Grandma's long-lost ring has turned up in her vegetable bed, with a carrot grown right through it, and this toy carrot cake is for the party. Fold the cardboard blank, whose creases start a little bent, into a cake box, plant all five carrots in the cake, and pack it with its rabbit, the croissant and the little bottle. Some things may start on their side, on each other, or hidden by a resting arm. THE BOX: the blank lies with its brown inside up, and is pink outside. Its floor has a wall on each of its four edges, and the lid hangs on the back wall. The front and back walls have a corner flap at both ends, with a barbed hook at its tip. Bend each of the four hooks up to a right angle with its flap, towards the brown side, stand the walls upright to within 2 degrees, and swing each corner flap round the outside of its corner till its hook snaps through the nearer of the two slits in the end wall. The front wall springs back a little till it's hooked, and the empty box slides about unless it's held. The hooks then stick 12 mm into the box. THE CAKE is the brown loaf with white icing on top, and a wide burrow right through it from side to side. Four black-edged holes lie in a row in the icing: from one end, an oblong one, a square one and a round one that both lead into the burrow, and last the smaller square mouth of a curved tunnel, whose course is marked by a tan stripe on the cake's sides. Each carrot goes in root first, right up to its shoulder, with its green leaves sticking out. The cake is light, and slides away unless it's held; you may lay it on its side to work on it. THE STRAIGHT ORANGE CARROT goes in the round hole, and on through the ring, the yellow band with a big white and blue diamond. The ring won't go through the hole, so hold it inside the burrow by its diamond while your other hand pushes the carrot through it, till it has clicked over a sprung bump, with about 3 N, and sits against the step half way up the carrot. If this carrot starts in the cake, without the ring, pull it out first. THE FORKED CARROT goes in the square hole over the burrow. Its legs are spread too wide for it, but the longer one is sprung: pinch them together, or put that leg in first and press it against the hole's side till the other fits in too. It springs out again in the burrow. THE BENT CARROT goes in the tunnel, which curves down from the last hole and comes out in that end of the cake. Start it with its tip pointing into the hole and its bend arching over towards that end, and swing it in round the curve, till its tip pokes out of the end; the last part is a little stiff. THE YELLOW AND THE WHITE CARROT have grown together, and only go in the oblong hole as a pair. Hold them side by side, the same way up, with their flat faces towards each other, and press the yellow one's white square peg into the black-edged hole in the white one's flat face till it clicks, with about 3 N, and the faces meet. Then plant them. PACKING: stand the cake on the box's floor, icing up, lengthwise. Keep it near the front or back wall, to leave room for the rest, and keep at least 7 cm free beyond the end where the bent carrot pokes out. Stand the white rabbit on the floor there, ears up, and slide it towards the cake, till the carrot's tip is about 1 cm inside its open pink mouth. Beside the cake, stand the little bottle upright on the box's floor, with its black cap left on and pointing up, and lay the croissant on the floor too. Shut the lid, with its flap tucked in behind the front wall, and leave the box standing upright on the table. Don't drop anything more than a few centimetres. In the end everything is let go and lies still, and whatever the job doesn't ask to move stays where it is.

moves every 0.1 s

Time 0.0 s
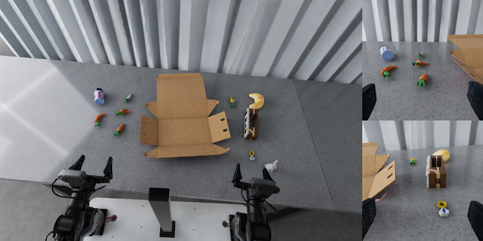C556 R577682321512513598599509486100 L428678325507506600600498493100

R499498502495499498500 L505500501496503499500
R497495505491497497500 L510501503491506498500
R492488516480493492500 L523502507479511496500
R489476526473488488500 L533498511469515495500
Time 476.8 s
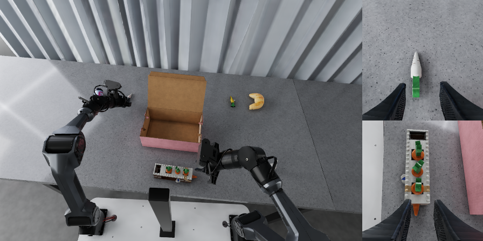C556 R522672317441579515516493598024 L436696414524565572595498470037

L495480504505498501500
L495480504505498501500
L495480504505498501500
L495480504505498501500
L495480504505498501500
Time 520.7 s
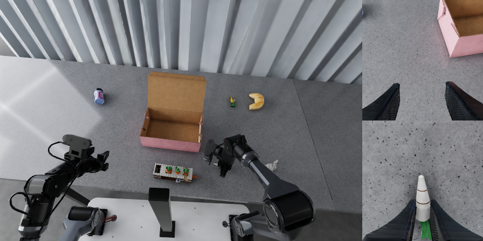C556 R553705330501600502534498594014 L435665325518566573597501475049

R510508494495500495515
R509508494495500495515
R509508493495500495511
R509508493495500495500
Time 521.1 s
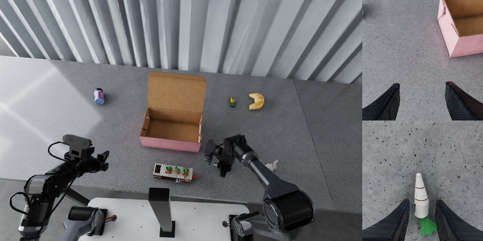C556 R553705330501600502534498594028 L435665325518566573597501475049

R509508494495500495500
R509508494495500495500
R509508494495500495500
R509507494495500495500
R509507494495500495500
R508506494496500495500
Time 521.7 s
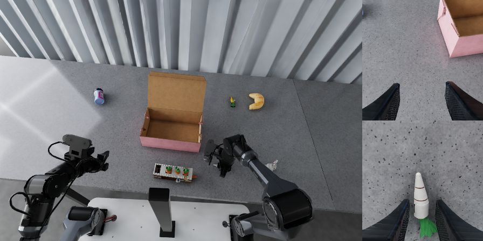C556 R553706330502600501534498594028 L435665325518566573597501475049

R507505495497500496500
R507504495497500496500
R507504495497500496500
R507504494497500496500
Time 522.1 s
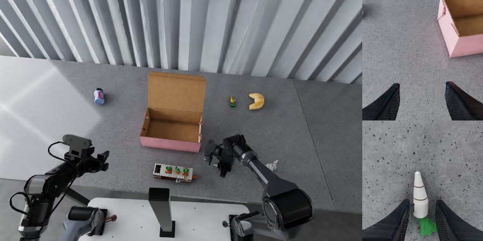C556 R553706330502600501534498594028 L435665325518566573597501475049

R507504495497500497500
R507504495497499497500
R506504495497499497500
R506504494496499497500
R506504494496499497500
R506504494497499497500
R506504495497500497500
R506504495497500497500
R506504495497500497500
R506504495497500497500
R506504495497500497500
R506504495497500497500
R506504495497500497500
R505503495497499497500
R505503496497499497500
R504503497498500497500
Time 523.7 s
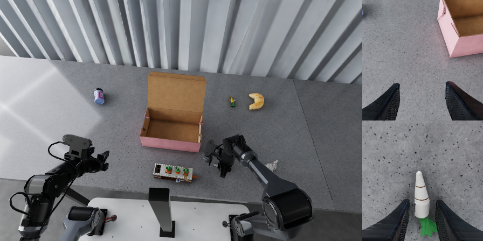C556 R553706330503600501534498594028 L435665325518566573597501475049

R504503497498500498500
R505503497497500498500
R504494497499500499500
R504485497502500499500
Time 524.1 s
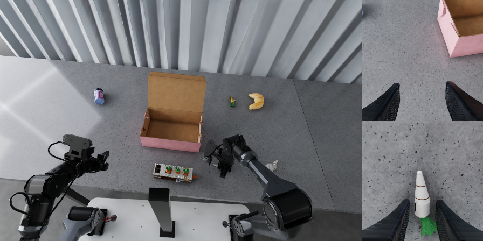C556 R554706329504600500534499594028 L435665325518566573597501475049

R503472505506503501508
R500459516511506503508
R499461541513516505500
R499468559513525506500
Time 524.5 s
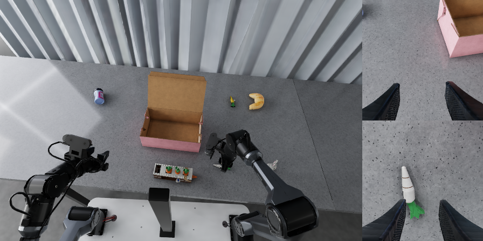C556 R554696336501600510542491590035 L435665325518566573597501475049

R502476572513531507500
R504480579513532508500
R508481582515533509500
R511480583516533509500
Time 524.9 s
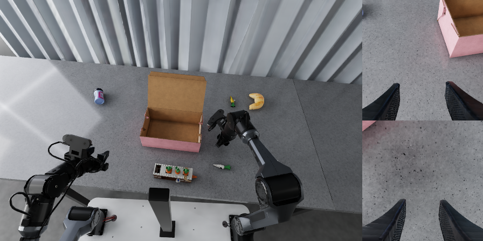C556 R556692360500598520572486568035 L435665325518566573597501475049

R515479583517533510500
R518478583518533510500
R523477582519533511500
R527476582520533512500
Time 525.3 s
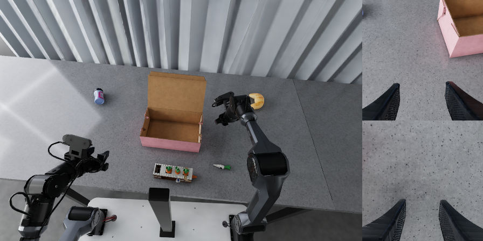C556 R562692385501595531593487535035 L435665325518566573597501475049

R532474580521533512500
R535472579522533512500
R533470567522528511500
R530468556521523509500
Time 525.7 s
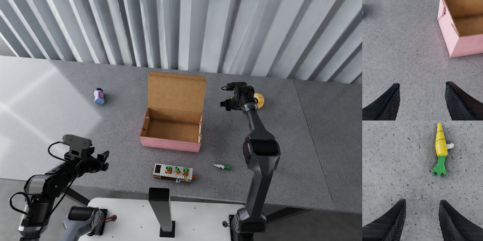C556 R573696406504591541600496499035 L435665325518566573597501475049

R520465537518515506500
R512461525515508503500
R507459516514503501500
R505457513513501500500
